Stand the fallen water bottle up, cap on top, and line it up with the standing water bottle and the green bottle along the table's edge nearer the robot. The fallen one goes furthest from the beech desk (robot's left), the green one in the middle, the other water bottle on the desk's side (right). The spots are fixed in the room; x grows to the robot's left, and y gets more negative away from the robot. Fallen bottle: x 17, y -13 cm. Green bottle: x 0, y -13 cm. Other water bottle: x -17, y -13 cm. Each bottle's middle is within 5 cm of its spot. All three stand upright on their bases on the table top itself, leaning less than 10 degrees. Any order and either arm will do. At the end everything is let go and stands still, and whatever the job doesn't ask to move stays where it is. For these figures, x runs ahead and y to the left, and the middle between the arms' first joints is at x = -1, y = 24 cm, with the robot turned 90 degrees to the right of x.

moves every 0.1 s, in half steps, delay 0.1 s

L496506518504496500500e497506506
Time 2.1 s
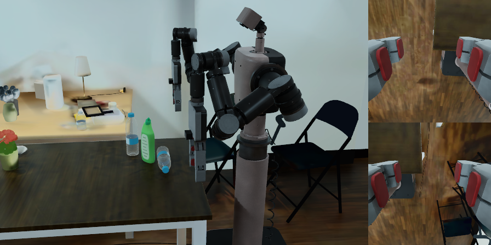C520 R490675805502600502492498600103e511621827 L512671592501600499488501599103e536619575

L479518572520480498500e494520520
L462534637537462494500e490538537
L447542688549444489500e490556555
L436542719556430479500e495568570
L429536732559422470500e502574583
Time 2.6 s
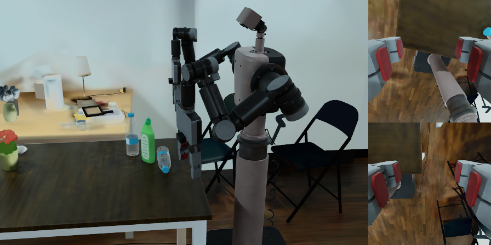C520 R490675805502600502492498600106e511621827 L503679623503596528456476587106e535627583

L423534727558418460500e511574592
L423536711555418453500e521570595
L429540684547422448500e529564591
L441544651539430450500e532550584
L454544620531442455500e531538571
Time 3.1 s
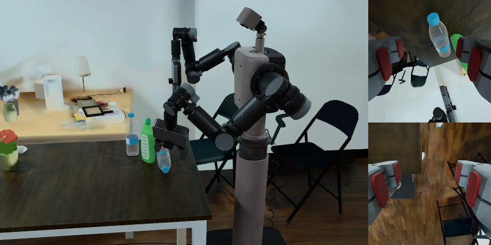C520 R490675805502600502492498600106e511621827 L482690681496569572402483511106e539645606

L467536585522458464500e523524555
L481522548512476477500e513510531
L492508519505490492500e505504513
L496500504
L496498500
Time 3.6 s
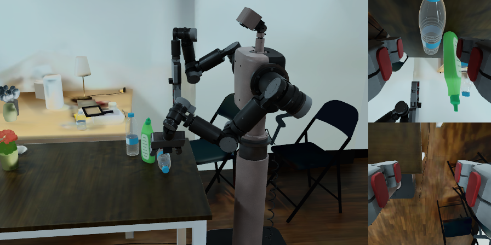C520 R490675805502600502492498600106e511621827 L478695693492562578400500490106e544650615

L496498500
L494498497
L494498497
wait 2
L497510506
L495520512
L497524514500498498500
L497524514
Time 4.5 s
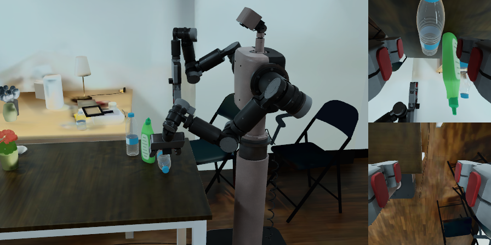C520 R490675805502600502492498600106e511621827 L476698695492562578401501489106e544650616

L497526514e501504488
L497526514e501504486
L497526510
L497522512500498500484
L499524514500498500484
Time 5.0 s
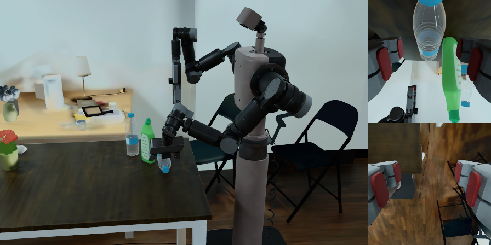C520 R490675805502600502492498600106e511621827 L475704698491562578401501488095e544651615

L500524516500500498505
L501524514e497498490
L499524514e497502488
L499528512
L499522512
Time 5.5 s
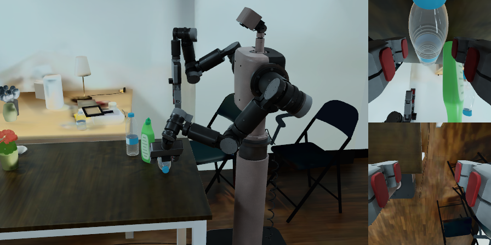C520 R490675805502600502492498600106e511621827 L475711702491562578401502487089e545651615

L499510506500500500467
L500502502500500500466
hold
hold
hold
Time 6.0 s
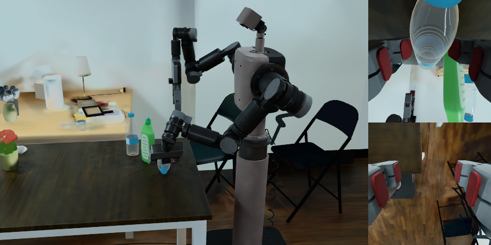C520 R490675805502600502492498600106e511621827 L475713703491562578401502487057e544651615

hold
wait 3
L506454484
L511408469
L512422461
L512452457e503506468
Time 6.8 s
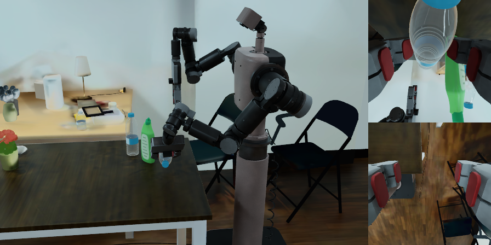C520 R490675805502600502492498600106e511621827 L477701700492562578401502488057e545652613

L515464455e503506466
L517464455
L509478475
L501494494
hold
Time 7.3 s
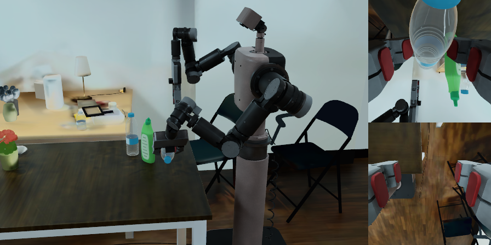C520 R490675805502600502492498600106e511621827 L480693690492562578401501488057e545652608

hold
L500500498500500502500e500500498
L498500496499504506500e500500496
L499500492497506510500e498500496
L497498488497508514500e501500492
L497496486496512520500e501500488
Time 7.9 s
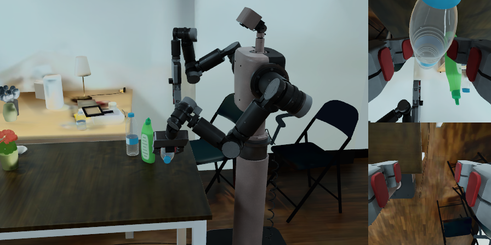C520 R490675805502600502492498600106e511621827 L479693689490562578400495492057e545653606

L498494482496516524500e501500486
L498494480493520527500e502500484
L496494478493520531500e502500482
L497494474493522533500e504502480
L501494472490526535500e502500478
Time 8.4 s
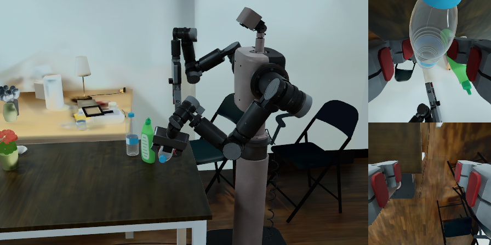C520 R490675805502600502492498600106e511621827 L479691684488564576406468511057e546653602

L501492472488528539500e502500476
L501492470488530541500e505500474
L503492470488532543500e505500472
L505494468486534543500e507500473
L507494469485536545500e507500473
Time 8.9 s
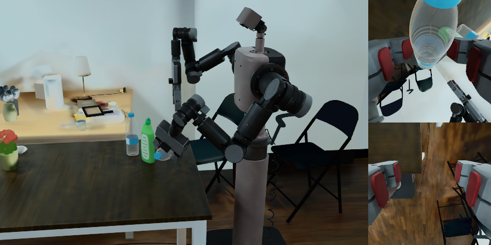C520 R490675805502600502492498600106e511621827 L480689676484567573432439541057e547653596

L509492469485538545500e507500473
L511492469483538545500e507498471
L511492471483538545500e509498471
L515494471483540545500e509498471
L517494472482542544500e509496471
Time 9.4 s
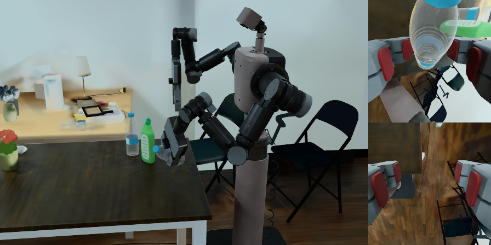C520 R490675805502600502492498600106e511621827 L483687668481570569483428568057e549652588

L517496472482542542500e509496471
L519496474482542542500e509496473
L520496476482540540500e511496473
L520498476482540538500e511496473
L520498478482540536500e509494475
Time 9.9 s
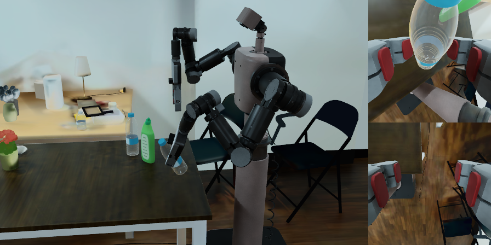C520 R490675805502600502492498600106e511621827 L488686661479573565538445574057e551651581

L522498480484540535500e508494477
L522498480485538533500e510494479
L520500482485534529500e508494479
L520500484485532527500e508494481
L520500484487530525500e508494483
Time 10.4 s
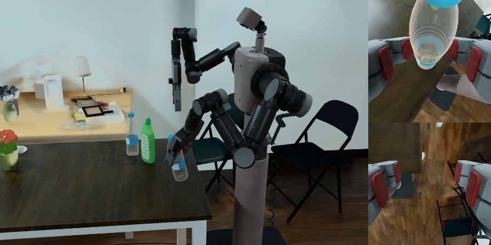C520 R490675805502600502492498600106e511621827 L493686656479576561574472561057e553649576

L517500488490528521500e508496485
L517502490490524517500e505494488
L515502491490520515500e505496490
L511500491493516511500e503496492
L509500495495512508500e503498494
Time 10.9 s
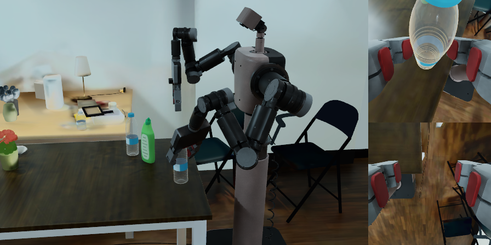C520 R490675805502600502492498600106e511621827 L497686653480578559589489545057e554648573

L504500498497506506500e504500496
Le504500496
hold
hold
hold
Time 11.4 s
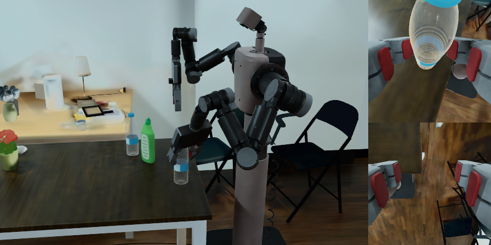C520 R490675805502600502492498600106e511621827 L497686653479578559590492543057e555648572

hold
L502506500
L502510500
L502510500
L500508500
L500508500
L500508500
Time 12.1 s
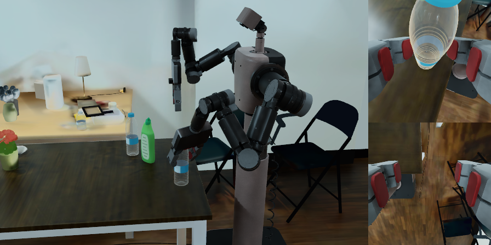C520 R490675805502600502492498600106e511621827 L498688653479578559590492542057e556649572

L500508500
L502506500
L502506500
L500506500
L500504500
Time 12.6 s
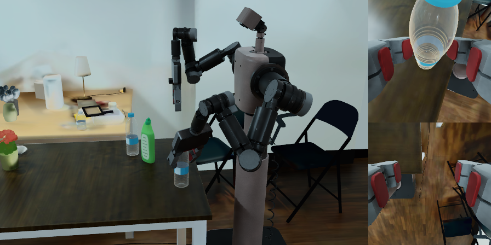C520 R490675805502600502492498600106e511621827 L498690652479578559590492543057e557650572

L500504500
L500506500
L500506500
L502504500
L502504500
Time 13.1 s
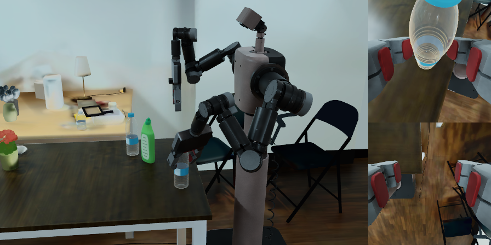C520 R490675805502600502492498600106e511621827 L498691652479578559590492543057e557650572

L500506500
L500506500
hold
hold
hold
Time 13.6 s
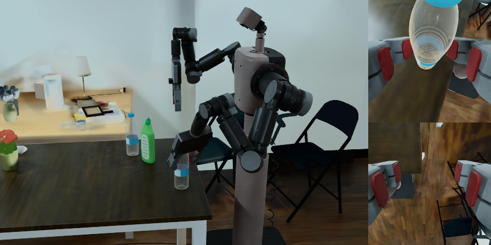C520 R490675805502600502492498600106e511621827 L498692652479578559590492542057e558651572

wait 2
L500500500500502498540
L500500500500502498540
L498498500502500500527
L500500500500500500513
L505454486500500500505
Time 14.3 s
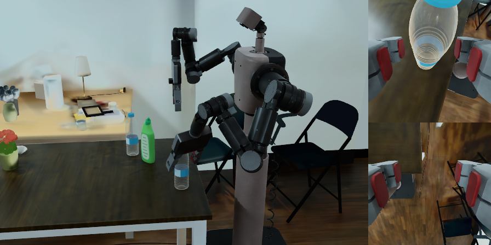C520 R490675805502600502492498600106e511621827 L498692652480578559590491542103e557649572

L510406477
L505388470
L507388471
L507386469
L507386469
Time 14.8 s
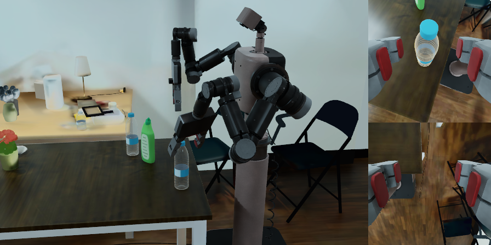C520 R490675805502600502492498600106e511621827 L501666646481578559591491541106e550635566

L502432482
L498480496
hold
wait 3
R492502481498496502500e497500492
R471506431493484507500e491500473
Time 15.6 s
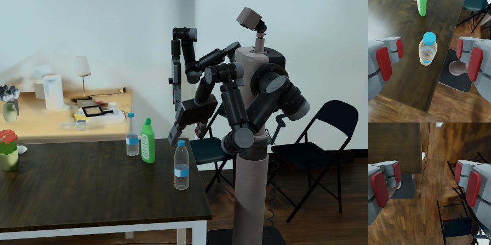C520 R490676804501600501491499600106e511621824 L501657643480578559590492542106e547626563

R447508368488470515500e483500448
R430506318486458523500e479498426
R425496287483450530500e482496414
R434482276484446535500e487494410
R449472288486448537500e492490415
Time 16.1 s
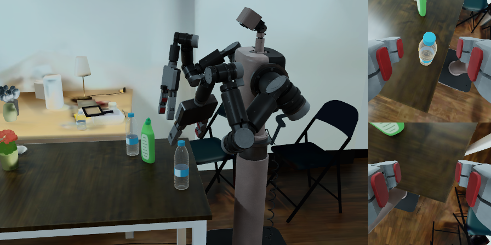C520 R472675756481597484453505588106e507621810 L501657643480578559590492542106e547626563

R467468324489458533500e497492433
R487476390494474520500e500494458
R496490459497488508500e500496482
R499498492
hold
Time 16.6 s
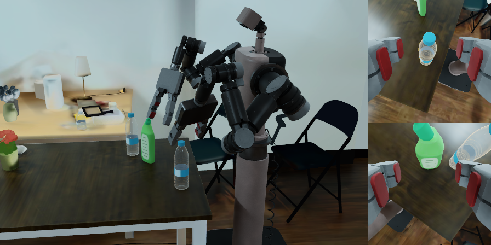C520 R467670731470592473434500575106e507619798 L501657643480578559591492542106e547626563

hold
hold
R494508495
R489518491
R487522491
R485522490502502498500
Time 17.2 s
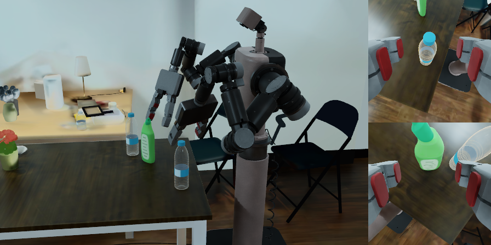C520 R466672729470591473434500575106e507621798 L501657643480578559591492542106e547626563

R485522488e506514482
R487522487e508520483
R489522487
R489518491
R487518491
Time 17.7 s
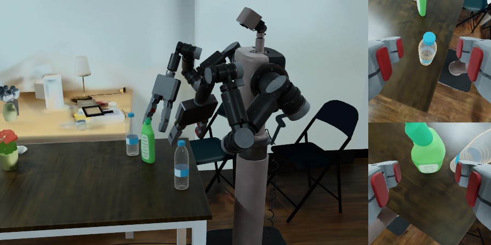C520 R462678727470592474435500576106e508624795 L501657643480578559591492542106e547626563

R487522489
R487522489e508518485
R487522489e510518483
R489522487
R487522489
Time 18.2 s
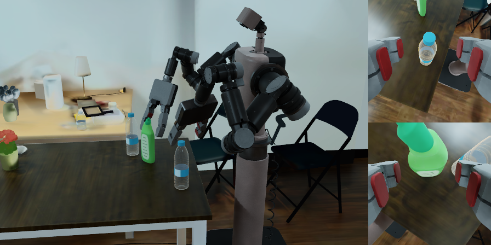C520 R458684724470592474435500576106e509626793 L501657643480578559591492542106e547626563

R487522489
R489518489
R494510495500500500460
R498502500500500500460
R500500500500500500495
